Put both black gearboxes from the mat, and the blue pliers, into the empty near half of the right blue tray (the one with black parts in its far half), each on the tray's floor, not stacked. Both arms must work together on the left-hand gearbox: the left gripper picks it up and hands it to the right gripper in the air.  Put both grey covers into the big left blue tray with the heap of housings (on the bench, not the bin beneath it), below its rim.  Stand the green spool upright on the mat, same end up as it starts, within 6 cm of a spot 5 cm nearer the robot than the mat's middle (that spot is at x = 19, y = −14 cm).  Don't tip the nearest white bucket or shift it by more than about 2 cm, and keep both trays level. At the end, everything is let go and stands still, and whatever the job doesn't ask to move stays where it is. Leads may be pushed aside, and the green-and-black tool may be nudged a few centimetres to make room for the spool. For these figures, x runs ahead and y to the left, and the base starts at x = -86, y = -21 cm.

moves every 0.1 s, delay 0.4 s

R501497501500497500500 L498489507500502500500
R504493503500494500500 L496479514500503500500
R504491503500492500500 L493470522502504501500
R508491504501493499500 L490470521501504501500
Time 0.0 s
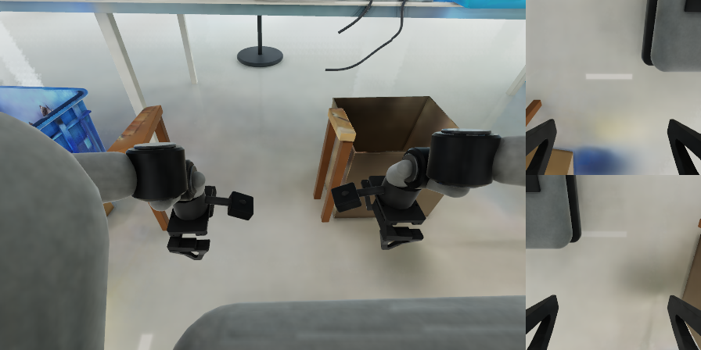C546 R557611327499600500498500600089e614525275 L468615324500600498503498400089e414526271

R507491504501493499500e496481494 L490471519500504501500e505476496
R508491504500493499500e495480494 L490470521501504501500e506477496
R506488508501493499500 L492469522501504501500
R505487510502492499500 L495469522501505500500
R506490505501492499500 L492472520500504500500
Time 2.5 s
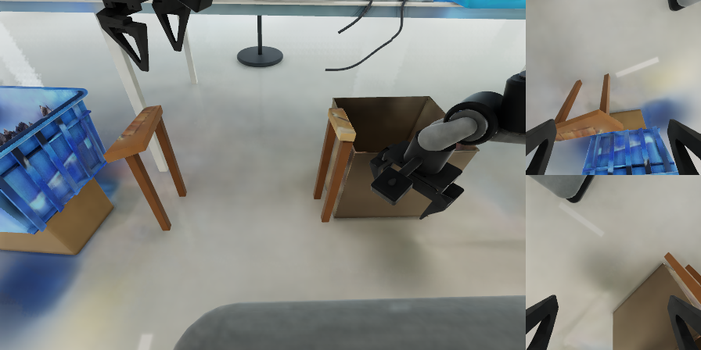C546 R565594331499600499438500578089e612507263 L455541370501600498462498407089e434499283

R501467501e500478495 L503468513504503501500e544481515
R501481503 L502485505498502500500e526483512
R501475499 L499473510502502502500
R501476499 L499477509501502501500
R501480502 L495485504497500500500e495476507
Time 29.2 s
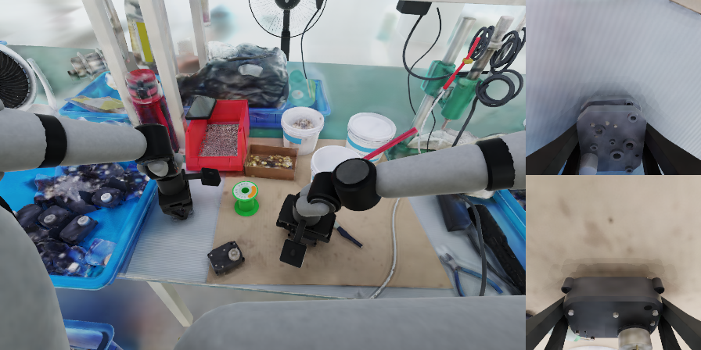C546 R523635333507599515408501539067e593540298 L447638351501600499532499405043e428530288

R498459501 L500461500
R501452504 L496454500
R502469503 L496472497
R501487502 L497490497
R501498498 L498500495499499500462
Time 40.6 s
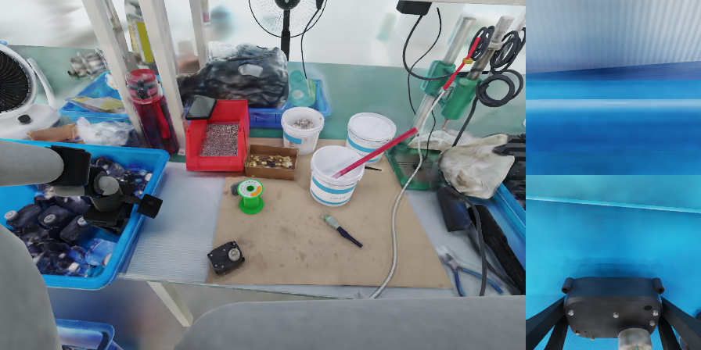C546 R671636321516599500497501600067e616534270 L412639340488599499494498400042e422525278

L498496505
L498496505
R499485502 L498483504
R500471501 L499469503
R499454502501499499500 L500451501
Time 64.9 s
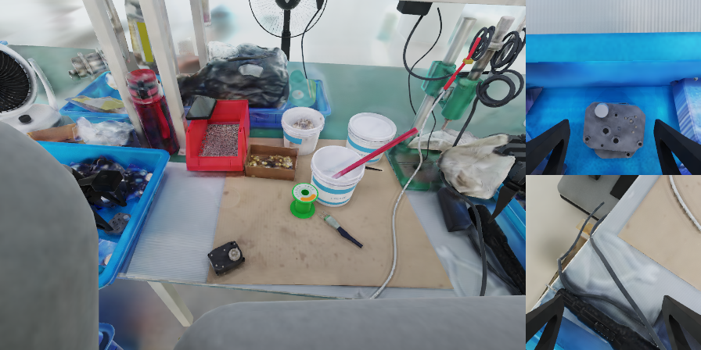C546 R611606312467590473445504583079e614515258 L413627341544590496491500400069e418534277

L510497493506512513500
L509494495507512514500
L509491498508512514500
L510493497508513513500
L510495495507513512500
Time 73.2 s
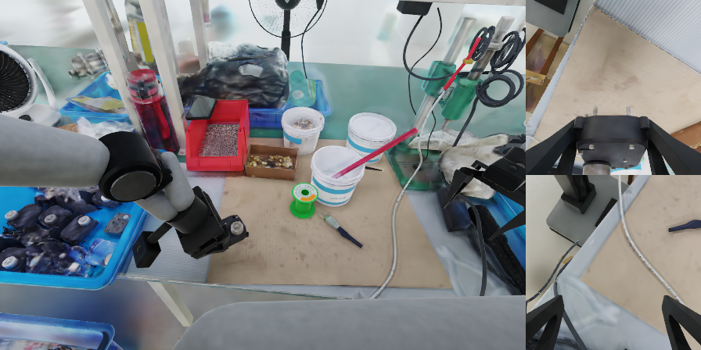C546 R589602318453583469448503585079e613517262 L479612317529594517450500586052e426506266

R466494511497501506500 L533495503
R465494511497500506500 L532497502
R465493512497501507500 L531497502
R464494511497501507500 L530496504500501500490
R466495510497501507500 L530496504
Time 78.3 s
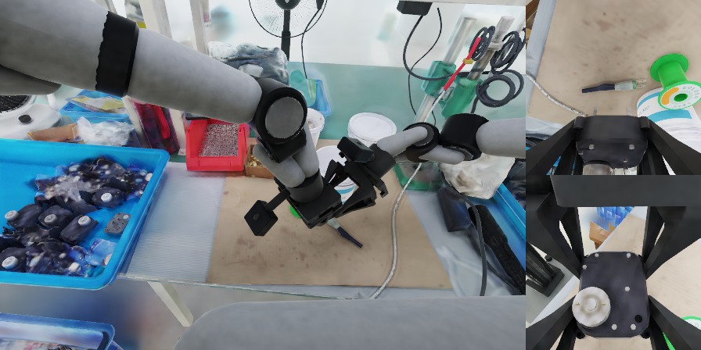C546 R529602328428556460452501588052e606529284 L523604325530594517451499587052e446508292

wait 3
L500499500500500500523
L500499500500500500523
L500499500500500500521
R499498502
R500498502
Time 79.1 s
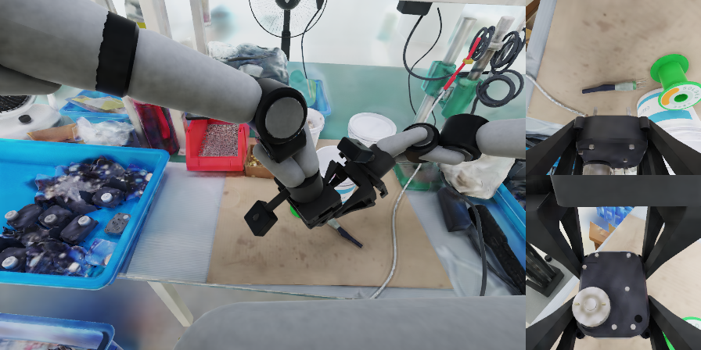C546 R529603328428556460452501588052e606529284 L523604325530594517452499587053e446508292

R500498501
hold
R511498505 L495487498
R523499510500501500490 L491474496
R528499510500505500490 L488464497
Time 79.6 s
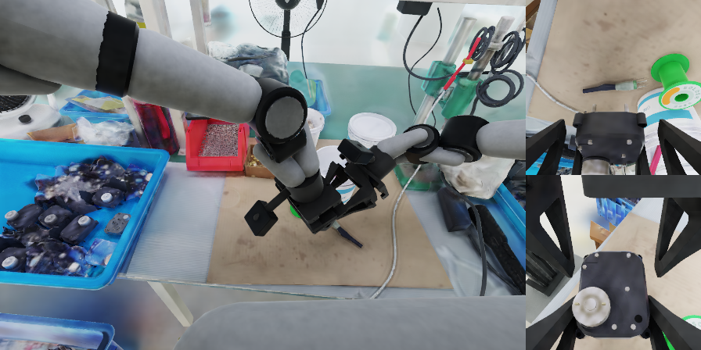C546 R529603327428557460452501588052e606529283 L523604325530594517452500588073e446508291

R527500504500509500490 L487462499
R525500501500509500490 L487467497
R529500498500512500490 L488471498
R532501495500514500490 L489473498
R537502494499516500490 L492483499
R537501495499517500490 L496493501
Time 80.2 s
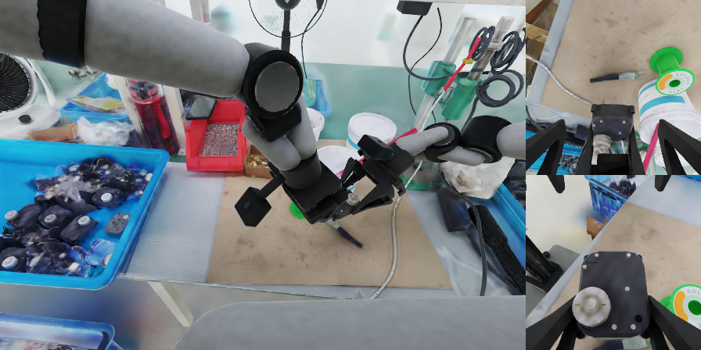C546 R539603331426557465458501591052e608529280 L520591322531594516452501588073e443501284

R536500495500516500490 L498498500
R536500495500516500490 L498499500
R536500495500516501490 L498499500
R535501494500516501490 L498499500
R536502494499517500490
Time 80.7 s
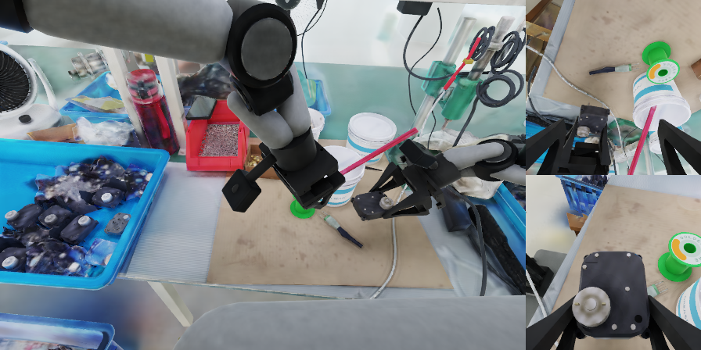C546 R556605329420557484481501598052e613524269 L517583321530594517452499588073e441497278

R537502495499517500490
R538501496500516500490
R539502495500516500490
R539502494500517500490
R539502494500517499490
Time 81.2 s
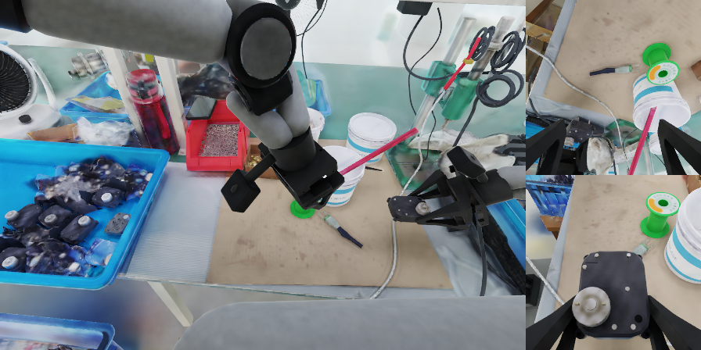C546 R573606327418557507509501600052e615520259 L517583321530594517452499588073e441497278

R538502495499517499490
R538501495500516500490
R538502495500516500490
R539503494499517500490
R539502494499517500490
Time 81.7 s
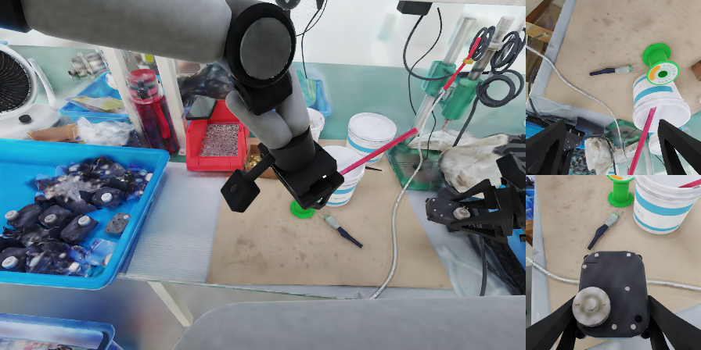C546 R591607326423557529536501593052e615518253 L517583321530594517452500588073e440497278

R539502494500516500490
R539502494500516500490
R538503493499516500490
R538502493500516499490
R538502493500517499490
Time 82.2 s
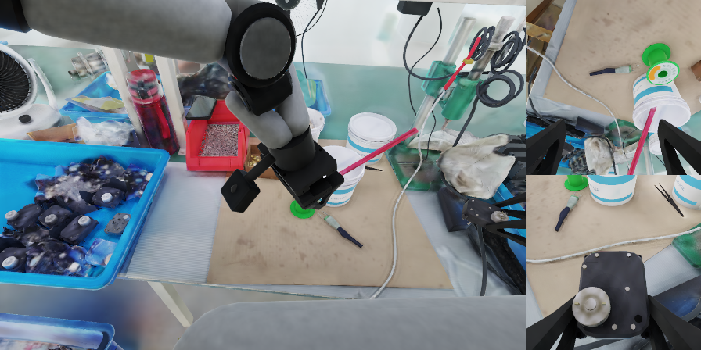C546 R611608325435557551562501578052e615517249 L517583321530594517452500588073e440497278

R538502493499517500490
R538502493499516500490
R540503493499516500490
R540503492499517500490
R539503493499517500490
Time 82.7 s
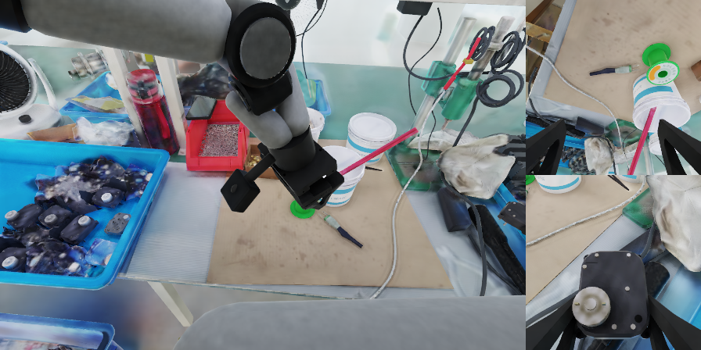C546 R628609323450557565580501560052e615517248 L517583321530594517452500588073e440497278

R538503493499516500490
R539503492499516500490
R538504493499516500490
R537503495499516500490
R537502496499516500490
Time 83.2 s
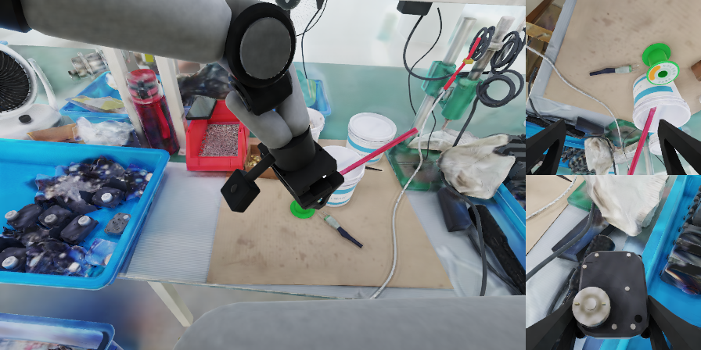C546 R649610320472557577594501533052e616518249 L517583321530594517452500588073e440497278

R536502496500516500490
R537503495500516500490
R537503495499516500490
R536503496499516500490
R536502496500516501490
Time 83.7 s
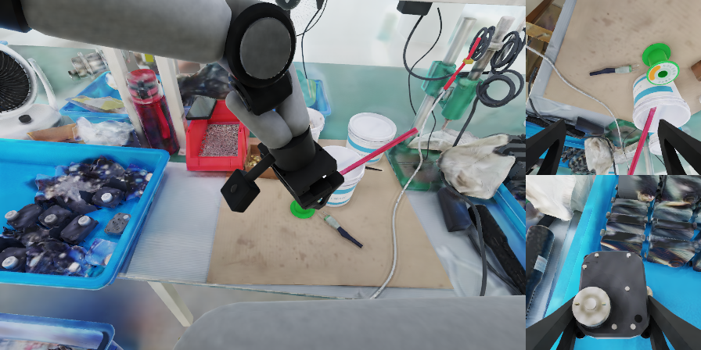C546 R666611317493558581600501509052e616520251 L517583321530594517452500588073e440497278

R536503495500516501490
R532512496500514500490
R527520497500512500490
R514533498499508502490
R504539499499504502490
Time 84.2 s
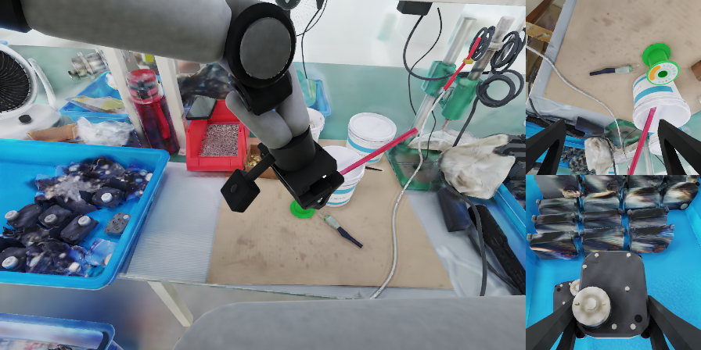C546 R687612315518558580598500478052e618526254 L517583321530594517452500588073e440497278

R499540500
R498538500
R498527501
R498520501
R500508502501500500521
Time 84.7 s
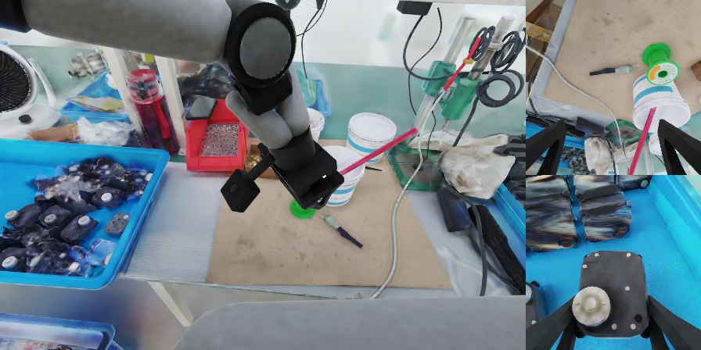C546 R695624314528558576594500466052e619537260 L517583321530594517452500588073e440497278

R500502501501500500521
R500500500500500501519
hold
R501498501
hold
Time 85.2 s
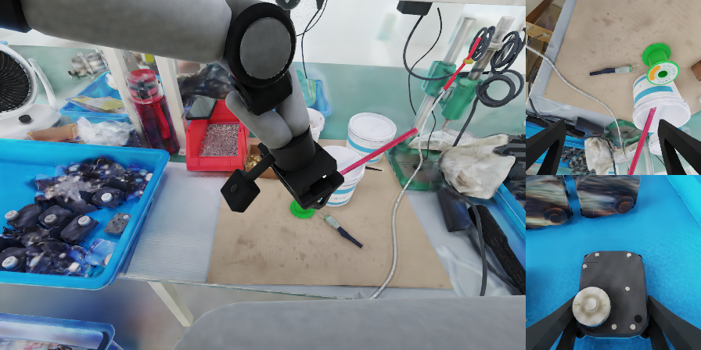C546 R695635314528558577594500466060e618547263 L517583321530594517452500588073e440497278

hold
R498489496
R496479491
R496469485
R501459483501501497500
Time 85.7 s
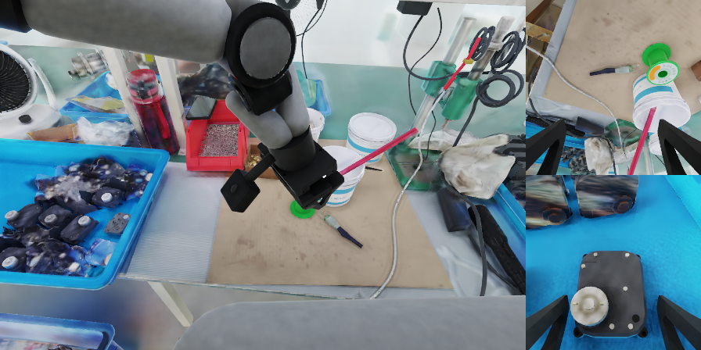C546 R695635314528558577594500466071e618545262 L517583321530594517452500588073e440497278

R501464486
R499467487
R497469487
R496472488
R500477490
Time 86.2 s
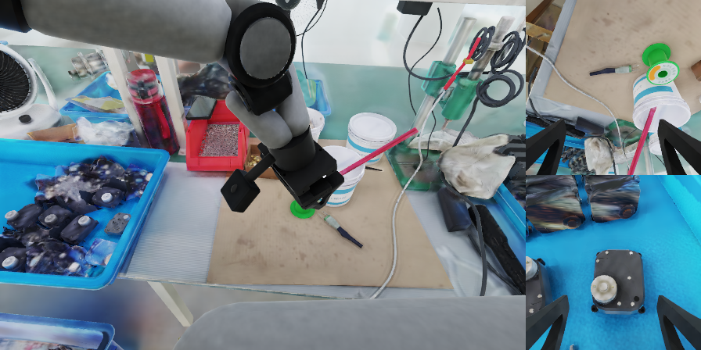C546 R692625309526558577594502466071e619535258 L517583321530594517452500588073e440497278

R499483492
R498486492
R497488493
R498490492
R498492494
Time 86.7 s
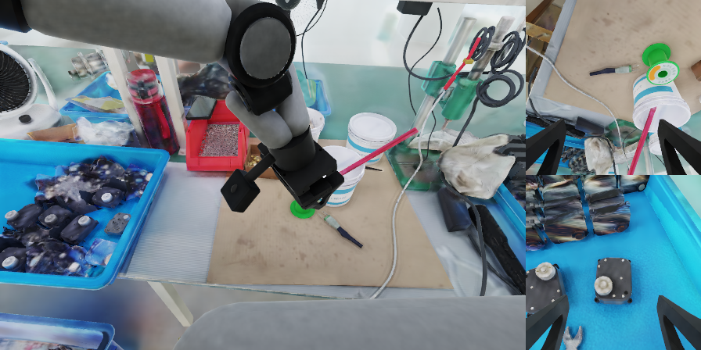C546 R691613304527557577594501466071e617523252 L517583321530594517452500588073e440497278

R498495494
R498495495
R498495495
R498495496
R499495495
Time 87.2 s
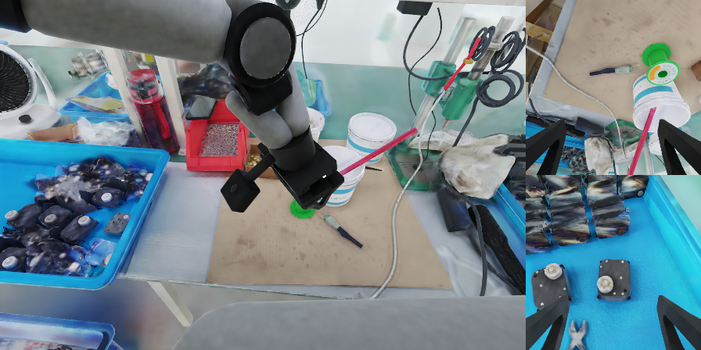C546 R690608302527557578594501467071e616519249 L517583321530594517452500588073e440497278

R499498496
R499500496
R498501498
R498500498
R498501498
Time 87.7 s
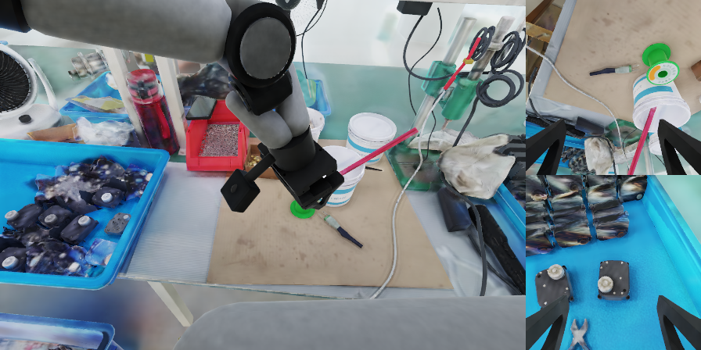C546 R690606301527557578594501466071e616517248 L517583321530594517452500588073e440497278

R498501497
R499500498
hold
hold
hold
hold
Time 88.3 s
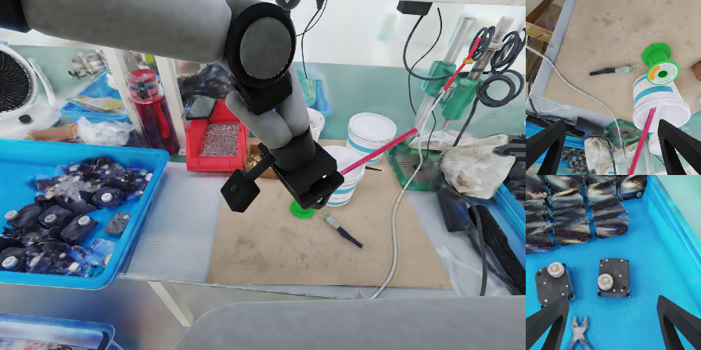C546 R689606300527558577594501466071e616517247 L517583321530594517452500588073e440497278

hold
hold
hold
hold
hold
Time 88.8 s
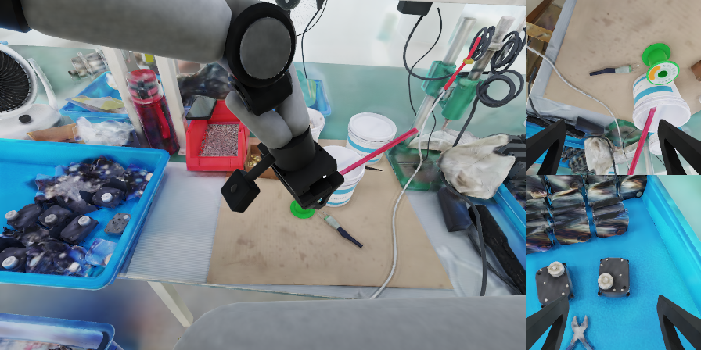C546 R689606300527558577594501466071e615516247 L517583321530594517452500588073e440497278

hold
hold
hold
hold
hold
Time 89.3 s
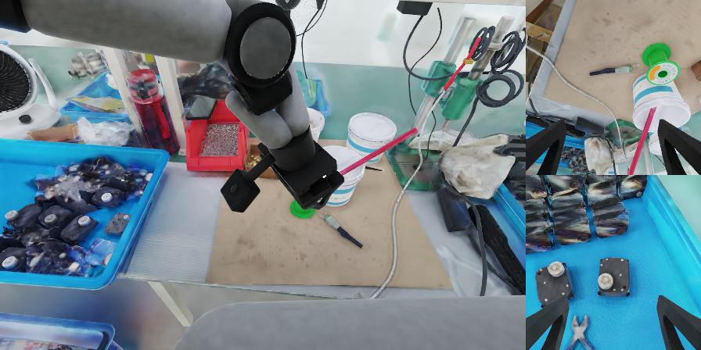C546 R689606300527558577594501466071e615516247 L517583321530594517452500588073e440497278

done
